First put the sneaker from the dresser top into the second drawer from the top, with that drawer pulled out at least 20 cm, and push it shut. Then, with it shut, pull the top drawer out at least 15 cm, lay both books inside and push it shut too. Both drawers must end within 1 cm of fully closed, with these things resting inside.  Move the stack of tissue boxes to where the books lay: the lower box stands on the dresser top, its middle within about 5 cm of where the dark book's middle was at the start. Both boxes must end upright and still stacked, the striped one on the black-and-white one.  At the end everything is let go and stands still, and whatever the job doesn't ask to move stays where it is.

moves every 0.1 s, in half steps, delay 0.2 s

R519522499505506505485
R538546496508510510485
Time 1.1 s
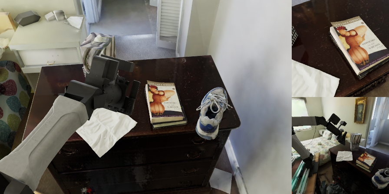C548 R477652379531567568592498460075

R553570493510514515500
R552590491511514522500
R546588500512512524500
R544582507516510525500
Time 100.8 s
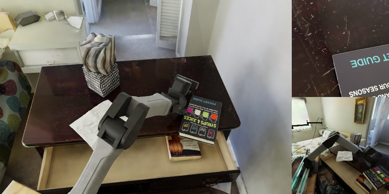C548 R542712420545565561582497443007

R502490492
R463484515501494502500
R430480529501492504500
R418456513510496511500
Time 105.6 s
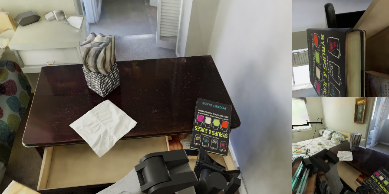C548 R551710374533517593485598487008

R503504497
R503506497
R503506497
R501506498
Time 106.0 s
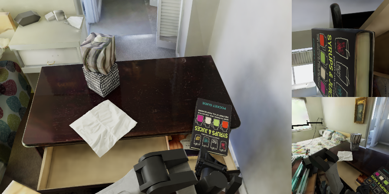C548 R551709374533516593486598487008

R501506498
R501506498
R501504498
R500506500
R500504500
R500504500
R500504500
R503506497492498500500
R506506493486494498500
R508506494480490499500
R510496492478486496500
R509492490479484494500
R504498486478484496500
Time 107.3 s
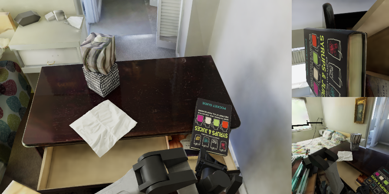C548 R553711374530525592488597478008

R498506485477484500500
R494510484477482502500
R493508486477482502500
R494502484477482500500
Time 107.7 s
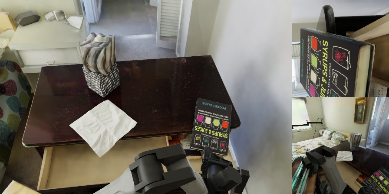C548 R555711373525534591492594467008

R491498487483486502500
R490496489489490501500
R492496492495494503500
R496496493
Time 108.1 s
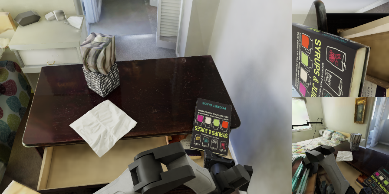C548 R554712372520541589494591459008

R500492494
R502488494
R503488497
R502488499
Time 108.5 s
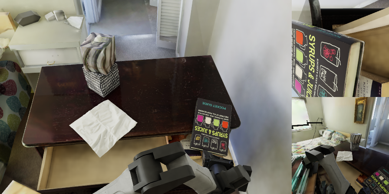C548 R553713371519543588493590458008

R502488501
R499490502
R499494502
hold
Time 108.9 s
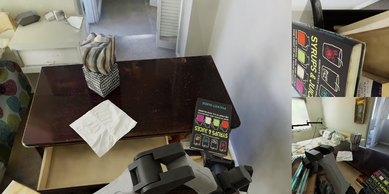C548 R554712371518542589494591458008

hold
hold
R499504502500500500540
R501504504500500500540
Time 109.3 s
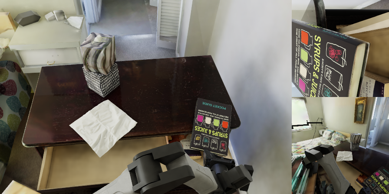C548 R554711371518542589494591459008

R500506506500500500540
R500506506500500500530
R501510513500500500517
R502512517
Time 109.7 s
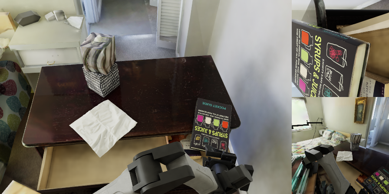C548 R554711371518542589495591459073

R504516524
R506522531
R504530538
R503540542
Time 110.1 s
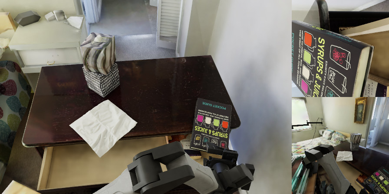C548 R555709372519541589496591459074

R504552540497504505500
R504564538496506509500
R505572535493508511500
R504570538494506509500
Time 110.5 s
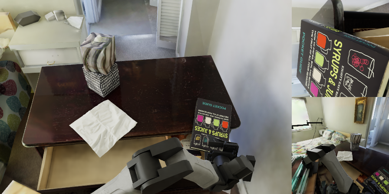C548 R556708378518539590498592461074

R502560538495506505500
R500548533497504503500
R499528529504502501500
R499512529513500499500
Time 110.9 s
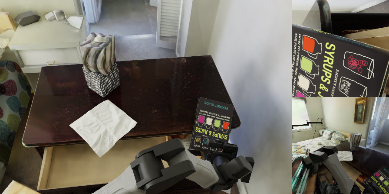C548 R557712379519541589495591459074

R497502528518498496500
R495496526524496494500
R489496524527494493500
R484502521528494495500
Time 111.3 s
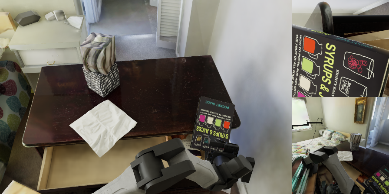C548 R559708380521536591496593464074

R481512516528494497500
R478520513527494501500
R473536507523496506500
R470548502520496510500
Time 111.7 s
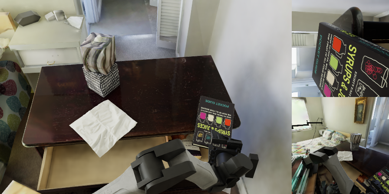C548 R560701382521522595505597477074

R471556501513498514500
R473560499507498514500
R473562499502498517500
R475566500500498516500
